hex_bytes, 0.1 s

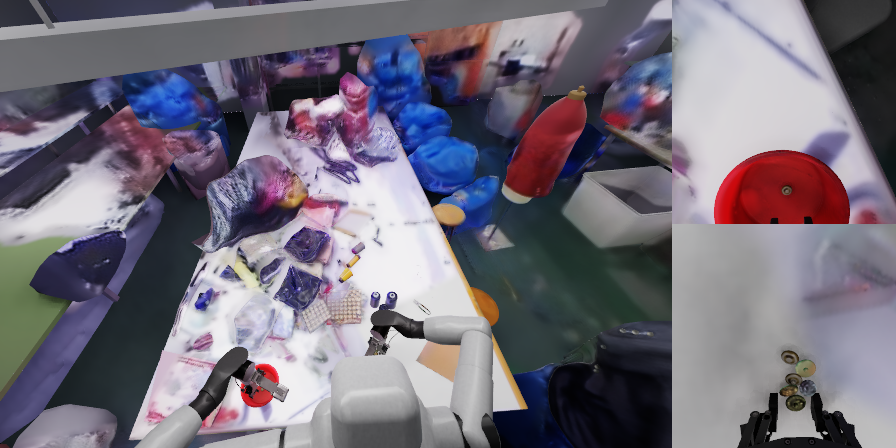R 149 1234 404, 1 100 0, -82 1 57, 31. L -338 1151 248, 0 100 0, -38 0 -93, 25. Camera 1247, -2 72 70, 100 3 0

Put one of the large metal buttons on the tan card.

80080380C8008008008F3800800800800800800A60
